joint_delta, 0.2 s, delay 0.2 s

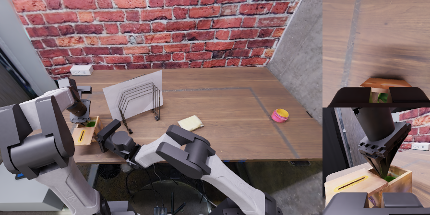R joints 63 148 91 57 5 8, 310 347 43, 52 85 1, 85 -52 -14, 0. L joints 21 104 75 -34 0 16, 372 406 70, 44 16 -89, 11 -99 -12, 2. Camera -73 53 630, 70 -1 -72, -2 -100 -1

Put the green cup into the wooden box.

L498507500503501500498
